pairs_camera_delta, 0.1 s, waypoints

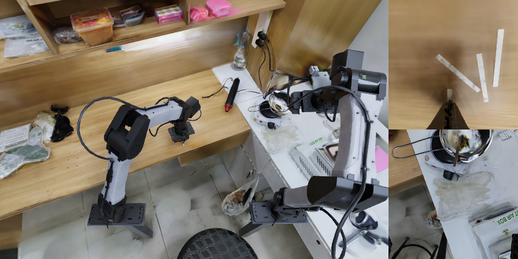R 372 -75 701, 0 10 99, 100 -1 0, 94. L -56 52 967, -1 54 84, 92 -33 22, 2. Camera 857, 0 -54 -84

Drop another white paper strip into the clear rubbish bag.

R: position x=+0 y=+0 z=+0 | L: position x=+72 y=-4 z=-54 rotation rx=+7.1 ry=+16.8 rz=+12.1 grip=-2
